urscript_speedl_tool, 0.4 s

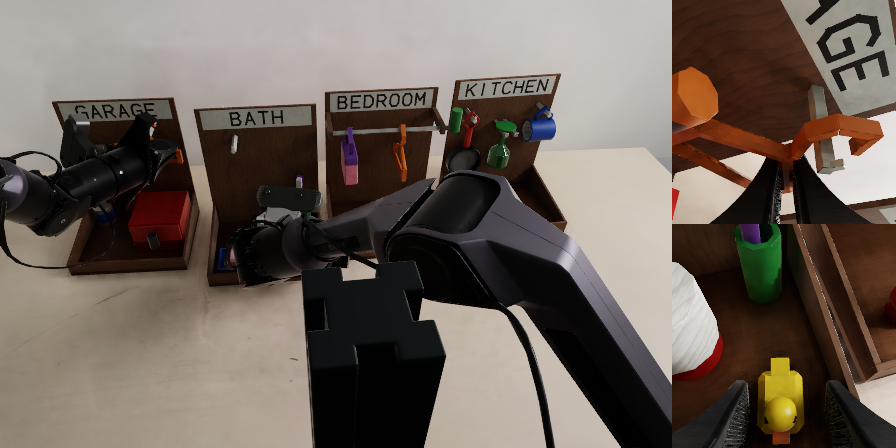R -54 551 565, 13 69 71, 99 -1 -17, 41. L -264 420 664, 38 22 90, 43 -90 3, 6. Camera 579, 0 65 76, 100 0 0

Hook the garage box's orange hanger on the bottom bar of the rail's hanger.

speedl(in_tool([0.011, 0.016, -0.102, 0.26, -0.06, -0.49]), a=5) # right
rq_move(48) # right
speedl(in_tool([-0.070, -0.003, -0.082, 0.02, -0.07, 0.09]), a=5) # left
rq_move(255) # left
